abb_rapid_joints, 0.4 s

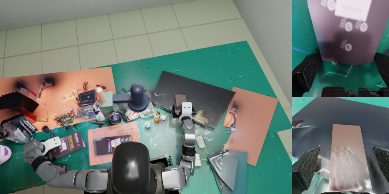R joints -19 -23 -18 -16 20 59 6, 363 -242 74, 87 0 -49, 0 -100 0, 82. L joints -14 77 -9 57 5 -24 -77, 151 433 14, 3 -9 -100, -88 -47 2, 81. Camera -19 -32 1066, 40 -2 -91, -3 -100 1
T_ROB_R: MoveAbsJ [-19.2,-22.6,-17.8,-16.2,20.0,59.0,6.3], vmax, fine, tool0;
T_ROB_R: g_MoveTo 81.6;
T_ROB_L: MoveAbsJ [-14.2,77.1,-8.8,57.4,4.8,-24.2,-76.7], vmax, fine, tool0;
T_ROB_L: g_MoveTo 81.4;

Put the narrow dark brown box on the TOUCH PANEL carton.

T_ROB_R: g_MoveTo 82.0;
T_ROB_L: MoveAbsJ [-14.4,76.7,-8.9,57.7,4.7,-24.5,-76.6], vmax, fine, tool0;
T_ROB_L: g_MoveTo 82.2;
